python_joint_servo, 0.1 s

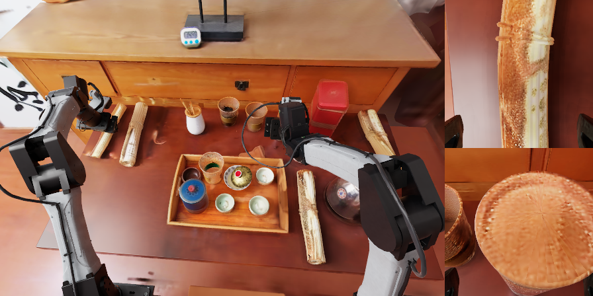R joints 21 118 78 4 19 12, 541 -159 85, 83 -2 -56, -2 -100 2, 89. L joints 20 146 132 -56 0 23, 540 507 24, 33 11 -94, -3 -99 -13, 85. Camera 13 -1 698, 56 6 -83, 6 -100 -3
right.servo_j([0.369, 2.065, 1.359, 0.076, 0.325, 0.211])
right.gripper.move(0.089)
left.servo_j([0.354, 2.544, 2.304, -0.977, 0.008, 0.403])
left.gripper.move(0.085)

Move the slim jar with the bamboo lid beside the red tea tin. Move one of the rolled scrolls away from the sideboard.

right.servo_j([0.343, 2.116, 1.415, 0.094, 0.302, 0.195])
left.servo_j([0.349, 2.578, 2.317, -0.954, 0.010, 0.390])
